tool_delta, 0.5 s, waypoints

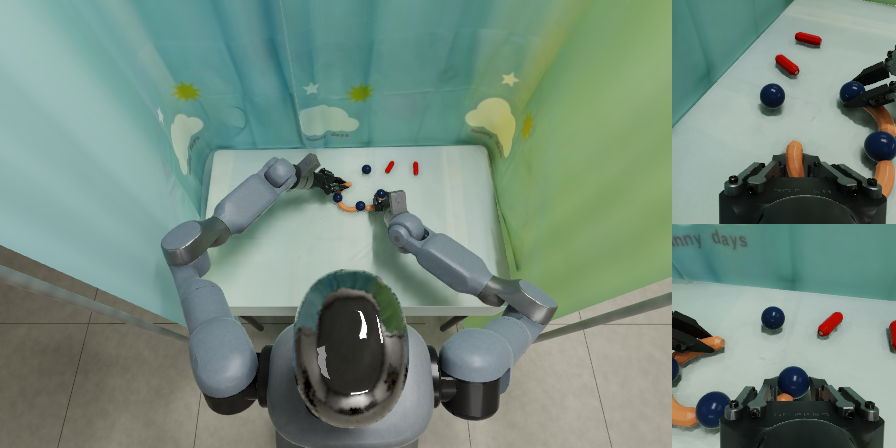R 131 1197 634, -15 66 74, 98 1 19, 34. L 11 1200 672, 66 70 27, 38 0 -93, 19. Camera 1215, -2 92 40, 100 2 0

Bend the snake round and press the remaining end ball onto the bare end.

R509496510514500487466 L500500500500500500481
